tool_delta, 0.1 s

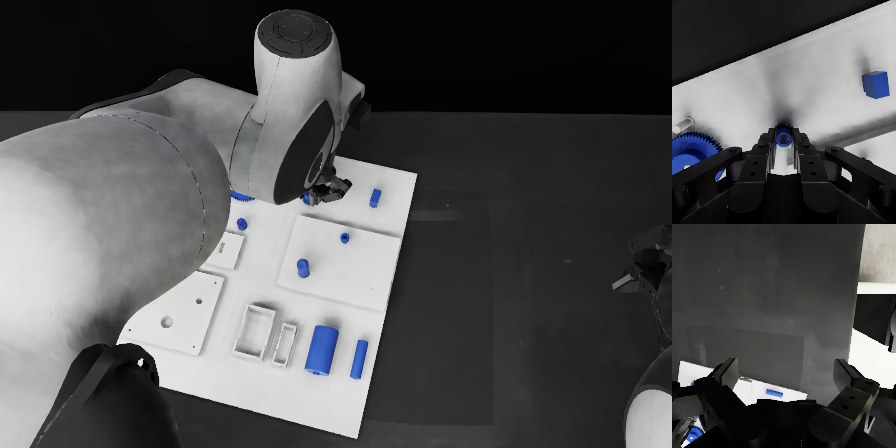R 249 506 103, 0 100 3, 1 3 -100, 85. L -38 783 371, 0 100 -2, 83 -1 -56, 14. Camera 822, 0 93 38, 100 0 0

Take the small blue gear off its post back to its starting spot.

R500500500500500500501 L502498502501502500486
